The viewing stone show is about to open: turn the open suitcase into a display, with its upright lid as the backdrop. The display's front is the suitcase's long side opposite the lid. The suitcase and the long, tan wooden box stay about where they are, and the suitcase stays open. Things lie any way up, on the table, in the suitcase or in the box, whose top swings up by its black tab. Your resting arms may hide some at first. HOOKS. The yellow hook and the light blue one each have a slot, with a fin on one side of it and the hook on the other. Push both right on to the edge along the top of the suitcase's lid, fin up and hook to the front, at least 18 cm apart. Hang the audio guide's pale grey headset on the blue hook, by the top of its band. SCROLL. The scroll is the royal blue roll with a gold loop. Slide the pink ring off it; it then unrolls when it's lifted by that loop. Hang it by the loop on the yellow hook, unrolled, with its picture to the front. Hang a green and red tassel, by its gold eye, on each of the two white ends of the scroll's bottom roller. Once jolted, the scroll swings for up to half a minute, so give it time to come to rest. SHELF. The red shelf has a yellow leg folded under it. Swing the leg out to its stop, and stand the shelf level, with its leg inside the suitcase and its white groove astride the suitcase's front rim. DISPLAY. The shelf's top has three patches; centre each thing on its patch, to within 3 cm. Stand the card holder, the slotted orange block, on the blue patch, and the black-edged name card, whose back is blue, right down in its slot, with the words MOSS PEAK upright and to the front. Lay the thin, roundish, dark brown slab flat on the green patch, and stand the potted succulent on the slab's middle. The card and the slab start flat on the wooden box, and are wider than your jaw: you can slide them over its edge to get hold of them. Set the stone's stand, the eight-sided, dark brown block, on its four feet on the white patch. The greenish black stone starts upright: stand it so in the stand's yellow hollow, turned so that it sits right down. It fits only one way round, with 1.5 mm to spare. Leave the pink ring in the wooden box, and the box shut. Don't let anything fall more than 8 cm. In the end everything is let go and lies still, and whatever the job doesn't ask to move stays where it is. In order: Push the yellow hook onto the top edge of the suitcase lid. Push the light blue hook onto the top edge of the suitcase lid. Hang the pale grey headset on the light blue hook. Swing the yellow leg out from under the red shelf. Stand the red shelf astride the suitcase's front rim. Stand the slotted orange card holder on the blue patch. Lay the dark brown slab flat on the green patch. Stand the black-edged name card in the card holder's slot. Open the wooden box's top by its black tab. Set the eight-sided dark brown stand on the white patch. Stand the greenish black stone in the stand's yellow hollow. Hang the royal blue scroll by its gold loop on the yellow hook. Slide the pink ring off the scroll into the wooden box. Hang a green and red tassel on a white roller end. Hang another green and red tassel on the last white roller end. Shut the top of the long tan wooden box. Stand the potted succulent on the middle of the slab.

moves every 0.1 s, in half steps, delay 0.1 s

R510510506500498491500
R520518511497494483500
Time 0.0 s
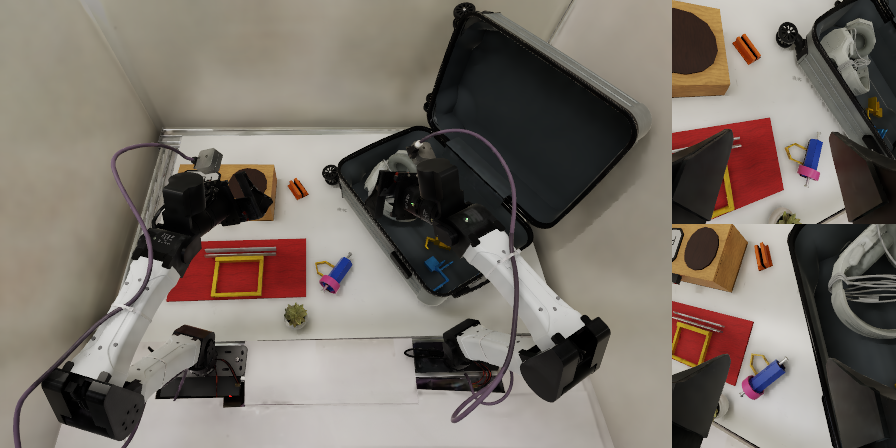C559 R530672371457553573590533528087 L454671369538542582586451485086

R535532517497488470500
R547540522496484461500
R552538523498478455500
R552530523498474455500
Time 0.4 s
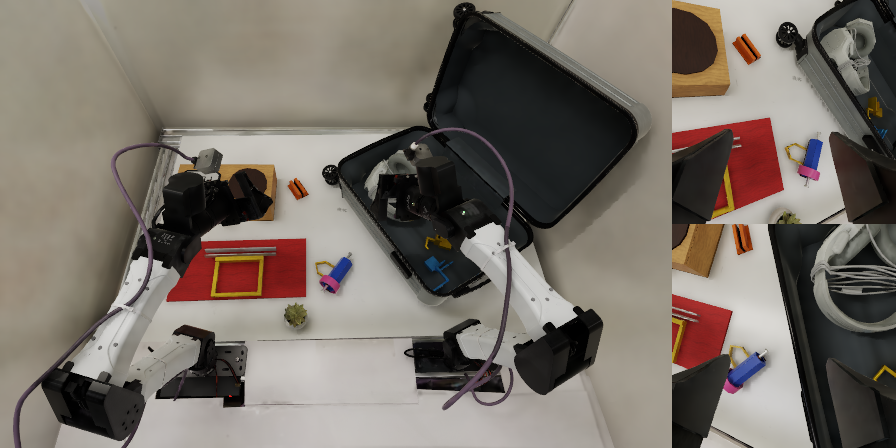C559 R535680373464564568593520531087 L454671369538542582586451485086

R552524523498470455500
R555522524498468455500
R556526521494464457500
R559528519492462458500
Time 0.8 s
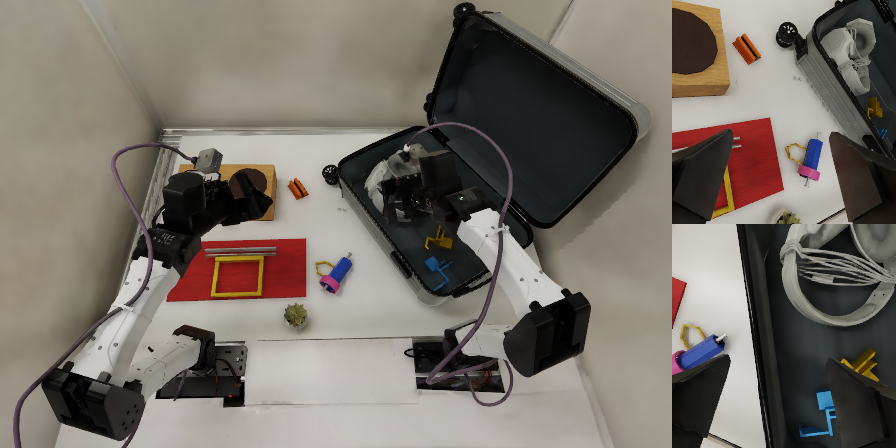C559 R544687376470574560591503541087 L454671369538542582586451485086

R560528517491460459500
R559530515490458462500
R559530515487456466500
R561530514487454468500
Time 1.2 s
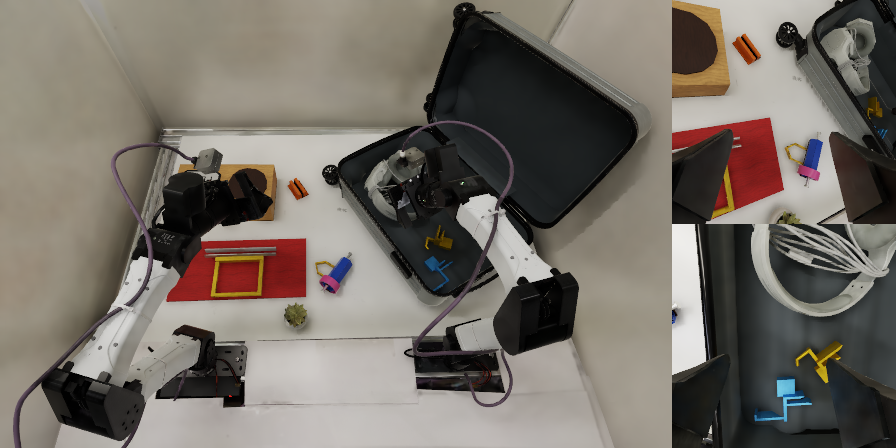C559 R553695378476583549583491556087 L454671369538542582586451485086

R562532513484452472500
R560534509483450475500
R560538508483448478500
R560542505480448481500
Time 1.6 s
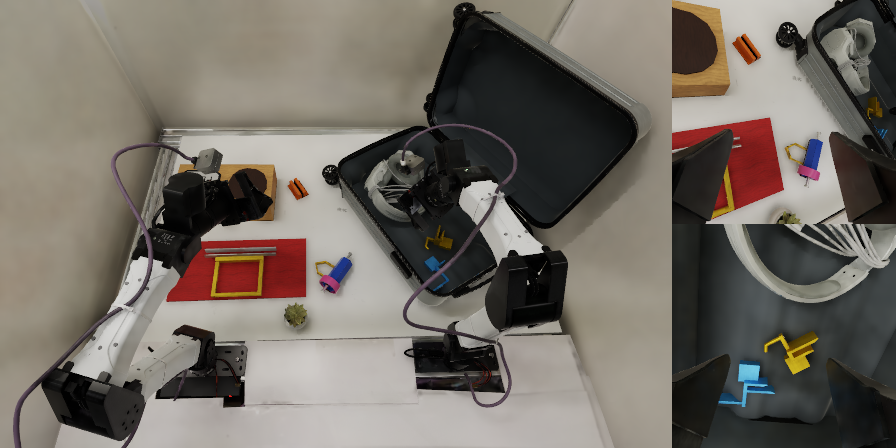C559 R563703380479591536569488571087 L454671369538542582586451485086

R557542502480448486500
R549538502482452489500
R538530499485458494500
R527522499487464498500
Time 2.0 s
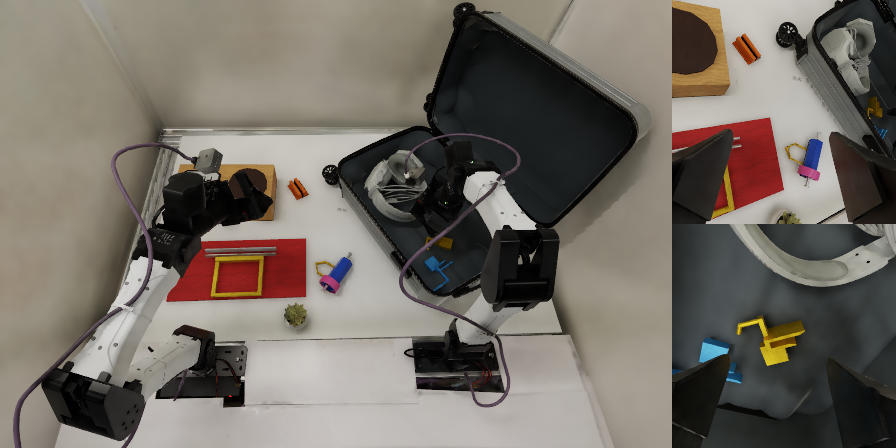C559 R572712380480596522553492584087 L454671369538542582586451485086

R521516500491470500500
R516512500492474502500
R513508499492480502500
R511506499493482504500
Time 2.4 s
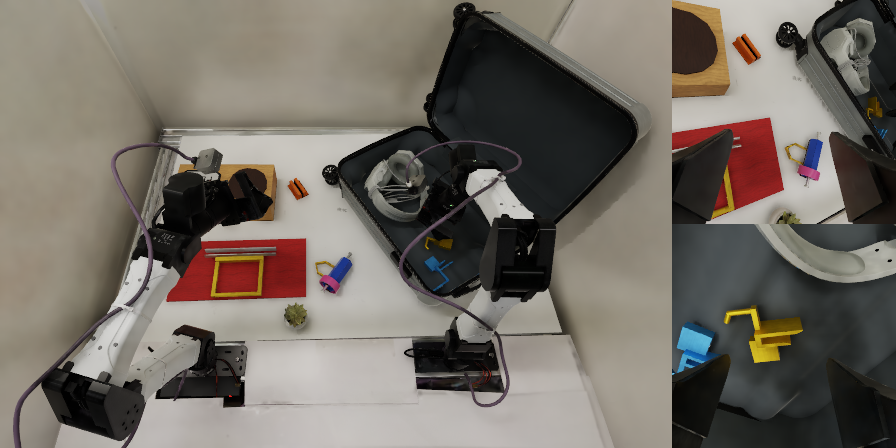C559 R575716380479597515543495590087 L454671369538542582586451485086

R509504500495486503500
R508504498495486503500
R509504500495488503500
R506504499493488504500
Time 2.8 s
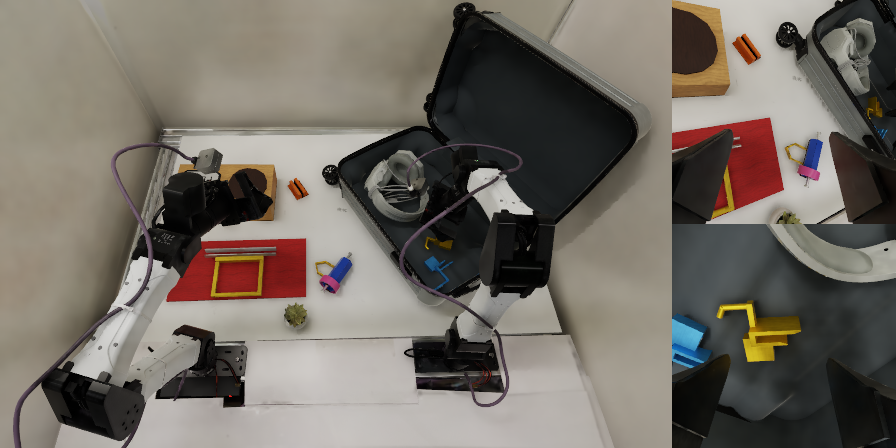C559 R577718380479597512538496592087 L454671369538542582586451485086

R503500498495492503500
R499494498496494505500
R497488499498496504500
R499488498
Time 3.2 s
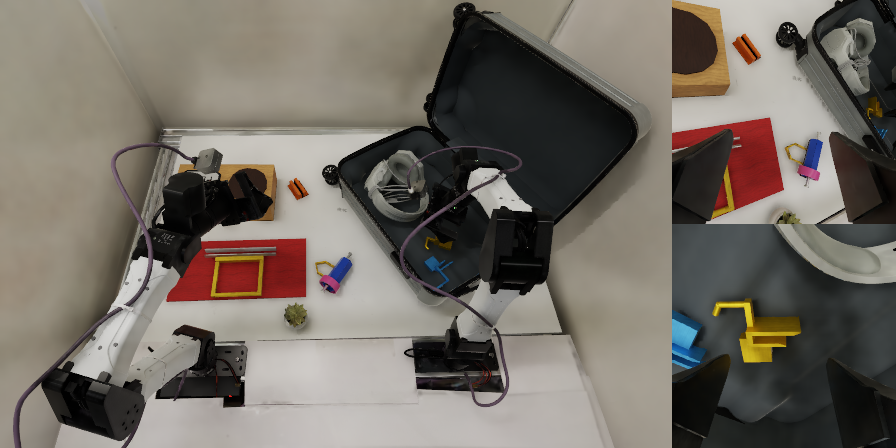C559 R578720380479597511536498593087 L454671369538542582586451485086

R499488498
R499490498
R498496497
R497500495
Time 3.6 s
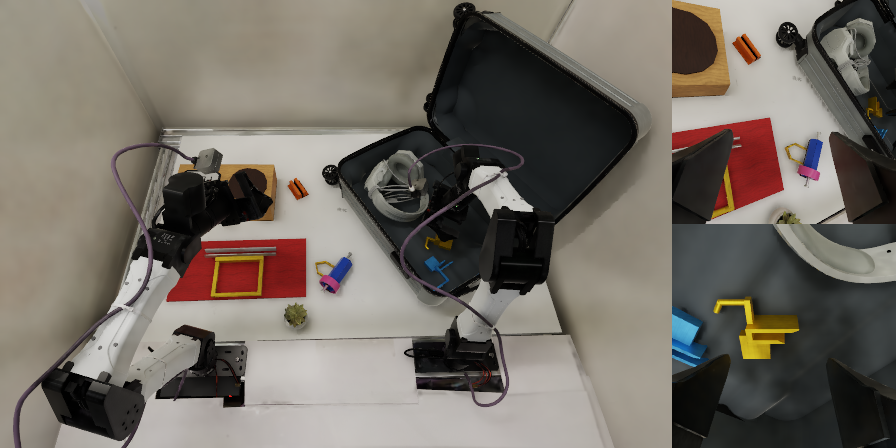C559 R578718381477597510535498594087 L454671369538542582586451485086

R498502497
hold
hold
hold
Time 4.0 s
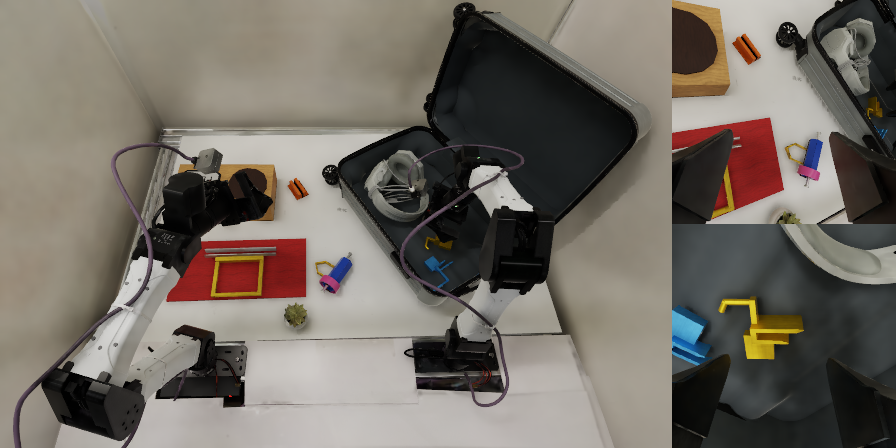C559 R577718380477597509535500594087 L454671369538542582586451485086

R496508500501498502500
R492516498
R487528498501496502500
R485542494
R484552493
R484552495
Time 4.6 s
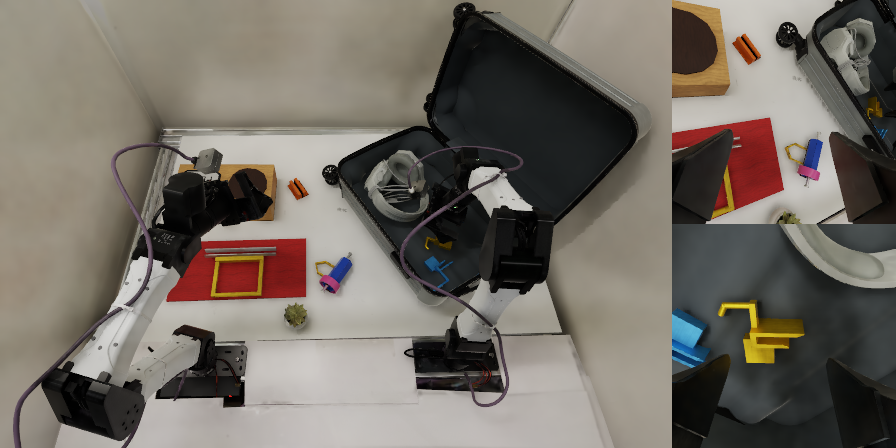C559 R577721379476597508535501594087 L454671369538542582586451485086

R484544500
R483532503
R485528502
R486528499
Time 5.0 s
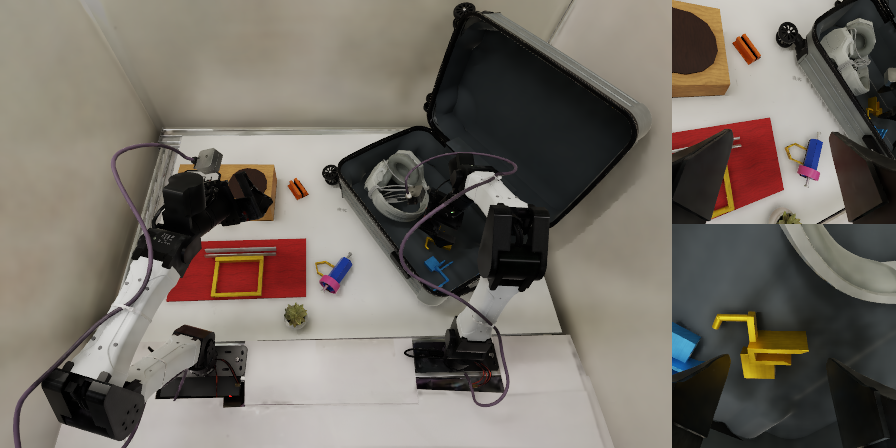C559 R576725380476597509534500594087 L454671369538542582586451485086

R485532497
R483534494
R483534494
R485526494
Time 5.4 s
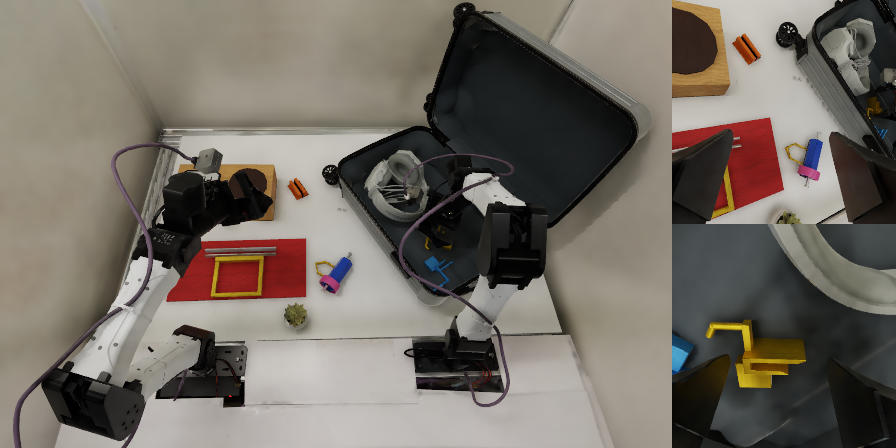C559 R575727380476597509533500594087 L454671369538542582586451485086

R487520493
R489516493
R491516492
R490516490
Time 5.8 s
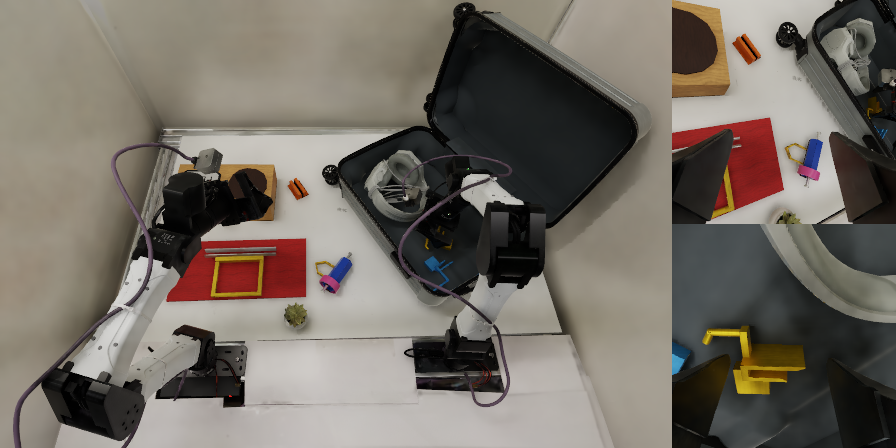C559 R575728381476597509533499594087 L454671369538542582586451485086

R490516490
R491512492
R494506497
hold
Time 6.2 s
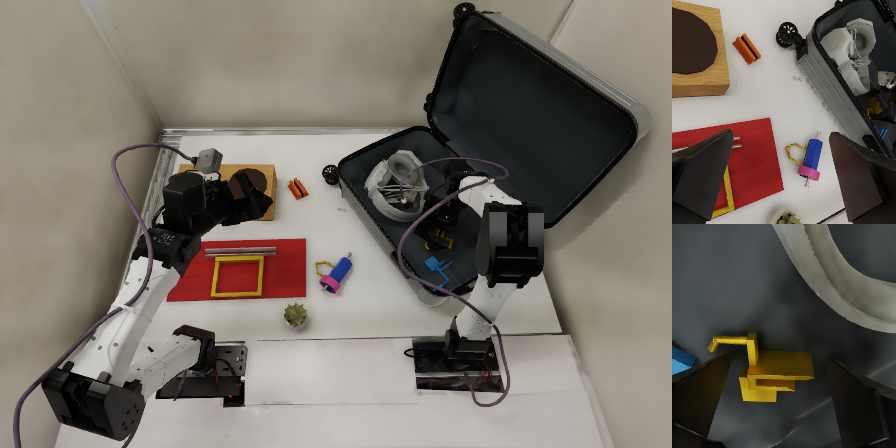C559 R574730380476597508533500594087 L454671369538542582586451485086

hold
hold
hold
R502498499500498500460
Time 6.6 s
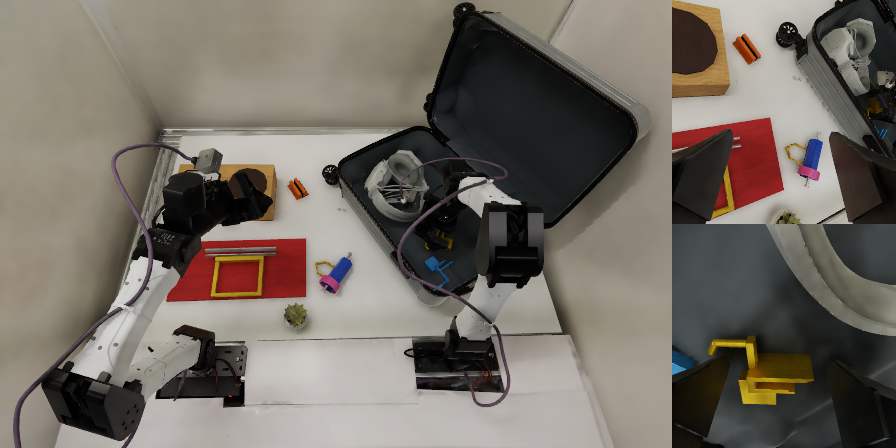C559 R574730380476597509534500594087 L454671369538542582586451485086

R502498499500498500460
R502498499500498500460
R502500499500498500460
R502498499500500500460
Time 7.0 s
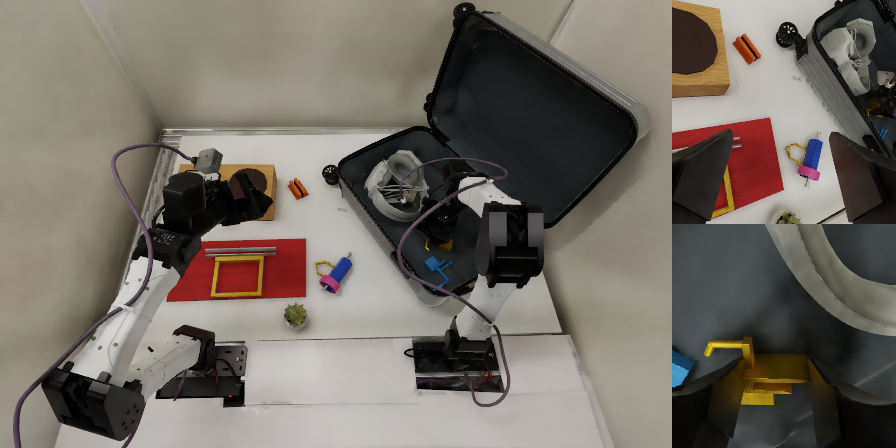C559 R574730380476597509534500594052 L454671369538542582586451485086

R502498499500500500460
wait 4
R502482499 L508492507500500491500
R502464499 L517484513499500482500
R500436500 L532472523498504469495
R499408503 L543456531500506456495
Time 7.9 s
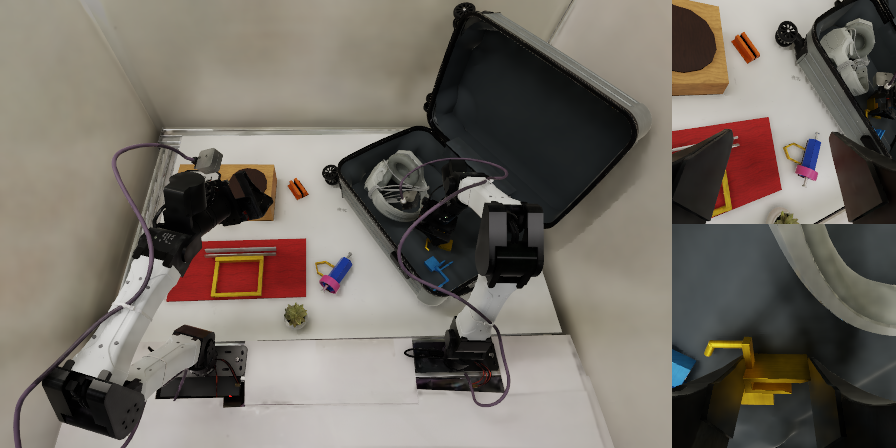C559 R574730378476597506533502594052 L455672369539543581584448487085

R496388514510504501490 L550442536503508448493
R493382516513508502490 L551428538504508442500
R480394518516520505490 L549420539504510442494
R467408523517530509490 L550414536503510441500
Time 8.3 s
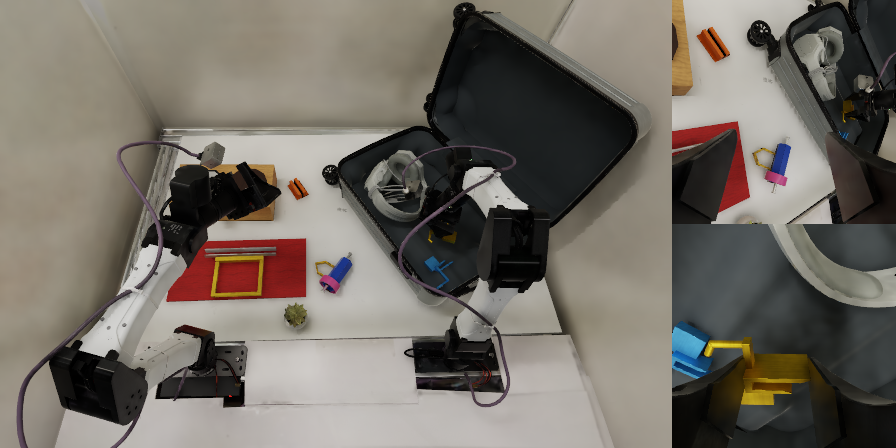C559 R574717381476596511535498594052 L462670374550537578570430488078

R453420531520540514490 L547410535501512442494
R446422538524546518490 L546404532503514441500
R443420546528550521490 L543402531502516443494
R440416557533552522490 L542406529501516444500
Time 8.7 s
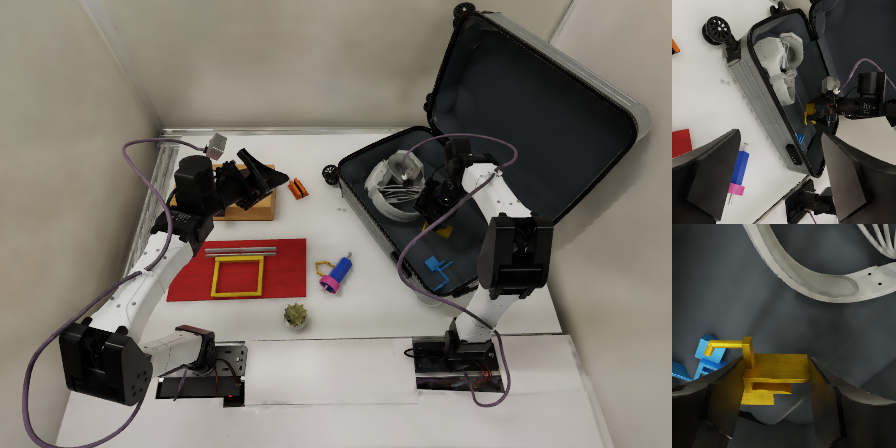C559 R568710382474595519551497586052 L469664379561527575550414490072

R437416563534552527490 L541408527499518445500
R433416565536552530490 L539410528498518444500
R434416567535550533490 L538416527495520446500
R433414568534550536490 L536418528493520447500
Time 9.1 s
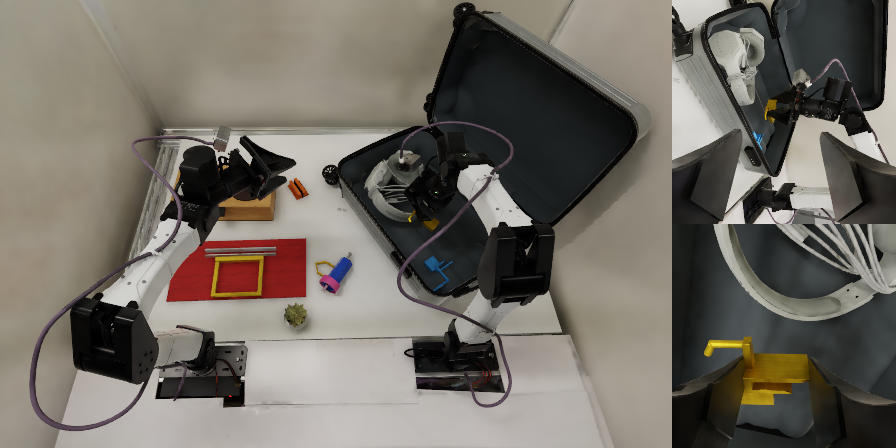C559 R559704387471590533569496572052 L476659384570516569528404494069

R429414565533548539490 L536424530491520448500
R426416565533548541490 L533426534489518449500
R425414563532546544490 L524436523496514461500
R427414562530546545490 L515442510502510476500
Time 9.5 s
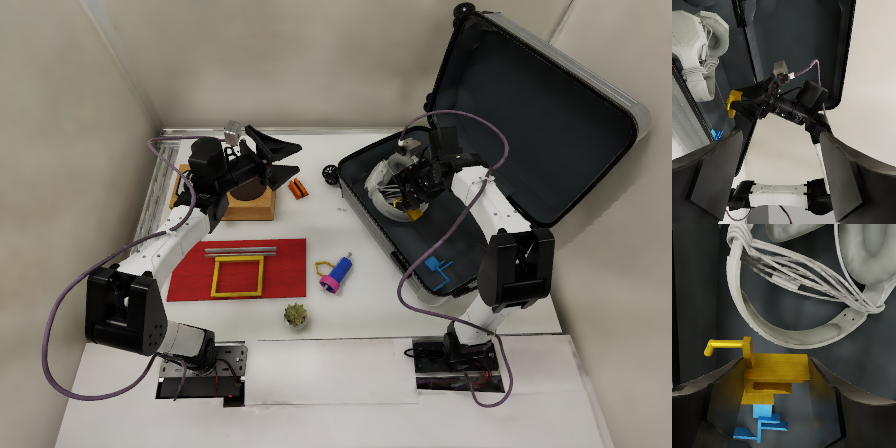C559 R550698392466582545582503557052 L480656390577508564506400504069

R430416558529546548490 L507444496510508485500
R430418556528544549490 L505446493513506490500
R428418552526542550490 L503454494512506493500
R429414554524542551490 L503458494510504494500
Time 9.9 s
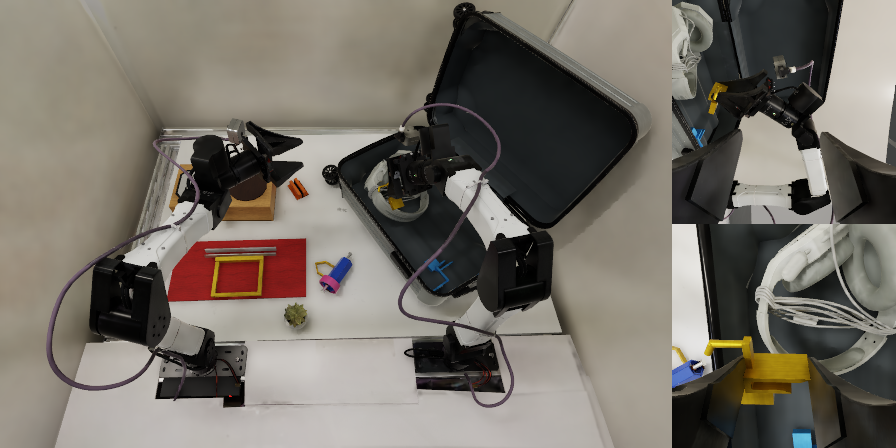C559 R540694397461574556590517541052 L481653390578504563501400504069

R430410551525540552490 L502466496510504497500
R432408550524540555490 L501478497506502499500
R433406547524538558490 L501492497
R432402546522536559490
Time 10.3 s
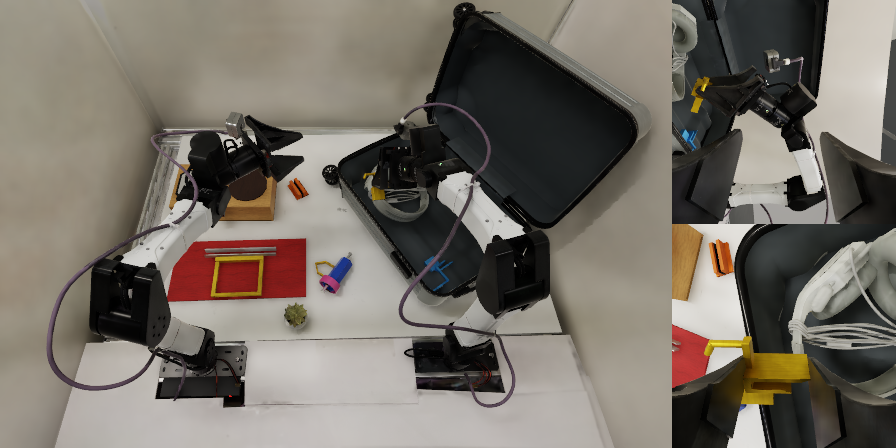C559 R530690400457564563590534527052 L481648390579500561500400500069

R432396543523534561490
R434394542523534561490
R436394536521532562490
R437392535520530564490
